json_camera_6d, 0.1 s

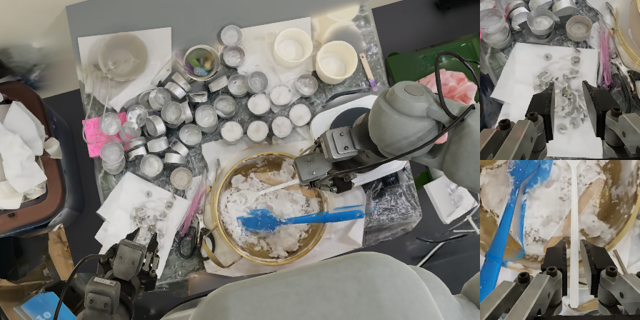R 110 32 1241, -34 25 90, -30 -94 15, 17. L -155 124 1219, 17 -49 86, 96 26 -4, 25. Camera 1289, 0 -15 -99
{"right": {"position": [0.110, 0.032, 1.241], "rotation": [-0.891, 0.218, -0.398, -0.298, -0.943, 0.151], "gripper": 0.017}, "left": {"position": [-0.155, 0.124, 1.219], "rotation": [0.200, -0.833, -0.516, 0.965, 0.259, -0.044], "gripper": 0.025}}

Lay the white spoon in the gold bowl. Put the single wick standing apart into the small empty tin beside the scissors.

{"right": {"position": [0.110, 0.031, 1.241], "rotation": [-0.891, 0.219, -0.399, -0.298, -0.943, 0.148], "gripper": 0.019}, "left": {"position": [-0.154, 0.125, 1.219], "rotation": [0.200, -0.833, -0.515, 0.964, 0.260, -0.046], "gripper": 0.025}}
